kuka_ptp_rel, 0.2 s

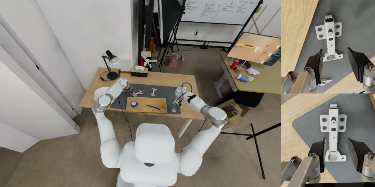R joints 49 49 -97 78 1 27 -65, 582 -292 68, 15 -8 -99, 47 88 0, 33. L joints -36 -66 94 -45 109 -25 -44, 752 170 68, 36 -37 -86, 85 51 13, 35. Camera -124 51 1162, 62 3 -79, 7 -100 2

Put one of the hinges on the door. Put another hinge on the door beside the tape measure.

R: PTP_REL {A1 -2.83, A2 0.63, A3 -0.47, A4 -1.49, A5 -1.80, A6 -0.08, A7 2.86}
R: GRIP(33.8)
L: PTP_REL {A1 3.17, A2 -2.29, A3 -0.07, A4 3.95, A5 -0.13, A6 1.70, A7 0.16}
L: GRIP(34.5)
